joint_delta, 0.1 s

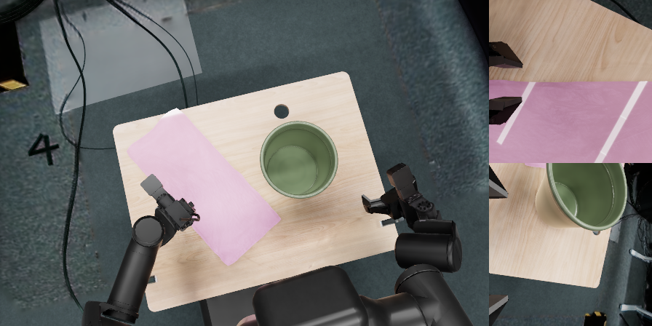R joints 36 -8 -18 -147 23 65 50, 262 -327 225, 55 15 -82, 29 -96 2, 107. L joints -11 37 -35 -89 114 32 72, 323 219 53, 0 0 -100, 48 -88 0, 39. Camera 184 63 1457, 18 -4 -98, -24 -97 0

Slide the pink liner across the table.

L498494496511492499491491
